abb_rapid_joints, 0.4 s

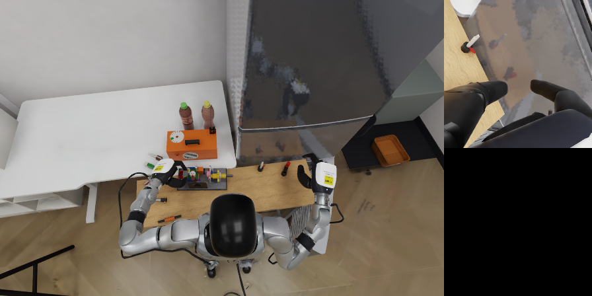R joints 25 -16 -52 -20 -24 -27 21, 283 -313 222, 77 39 -51, 64 -35 69, 30, tips -19 100 188, -19 144 196, -18 101 111, -38 101 107, -57 105 101. L joints 14 71 -16 2 -2 -18 -2, 299 190 83, 9 -71 -70, 100 3 9, 29, tips 10 99 190, 12 144 195, 12 102 112, 31 108 109, 50 113 101. Camera -112 24 1120, 46 -1 -89, -3 -100 -1
T_ROB_R: MoveAbsJ [25.0,-16.3,-52.2,-20.1,-24.2,-27.3,21.1], vmax, fine, tool0;
T_ROB_R: g_MoveTo 30.4;
T_ROB_R: Set_thumb [-18.9,100.4,187.8];
T_ROB_R: Set_index [-19.1,143.9,196.4];
T_ROB_R: Set_middle [-18.4,100.5,111.2];
T_ROB_R: Set_ring [-37.5,101.3,107.1];
T_ROB_R: Set_little [-56.8,105.5,101.4];
T_ROB_L: MoveAbsJ [13.7,71.2,-15.8,1.9,-2.4,-18.3,-2.4], vmax, fine, tool0;
T_ROB_L: g_MoveTo 29.3;
T_ROB_L: Set_thumb [9.7,99.2,190.3];
T_ROB_L: Set_index [11.6,144.0,195.3];
T_ROB_L: Set_middle [12.3,102.0,112.1];
T_ROB_L: Set_ring [31.4,108.0,109.2];
T_ROB_L: Set_little [49.6,113.1,101.0];

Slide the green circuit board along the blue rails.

T_ROB_R: g_MoveTo 35.4;
T_ROB_R: Set_thumb [-18.9,100.8,187.6];
T_ROB_R: Set_index [-19.1,143.6,196.3];
T_ROB_R: Set_ring [-37.6,101.2,107.3];
T_ROB_L: MoveAbsJ [13.8,71.3,-15.6,1.0,-2.6,-17.2,-2.4], vmax, fine, tool0;
T_ROB_L: g_MoveTo 43.5;
T_ROB_L: Set_thumb [9.7,97.0,191.3];
T_ROB_L: Set_index [11.6,146.7,196.2];
